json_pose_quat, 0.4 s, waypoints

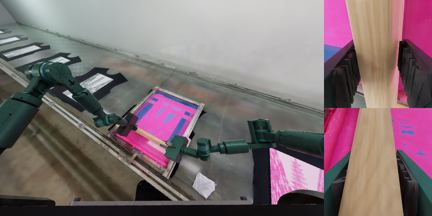R 378 -9 94, 46 69 -56, 86 -51 7, 26. L 503 207 109, 38 -12 -92, -77 51 -39, 30. Base. Camera 60 -3 833, 66 0 -75, -1 -100 0
{"right": {"position": [0.378, -0.009, 0.094], "rotation": [0.206, -0.759, -0.449, -0.424], "gripper": 0.026}, "left": {"position": [0.503, 0.207, 0.109], "rotation": [0.141, -0.473, 0.857, -0.147], "gripper": 0.030}, "base": [0.000, 0.000, 0.000]}

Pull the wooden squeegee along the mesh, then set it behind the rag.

{"right": {"position": [0.372, -0.006, 0.093], "rotation": [0.211, -0.764, -0.443, -0.419], "gripper": 0.021}, "left": {"position": [0.499, 0.209, 0.109], "rotation": [0.139, -0.472, 0.858, -0.146], "gripper": 0.028}}
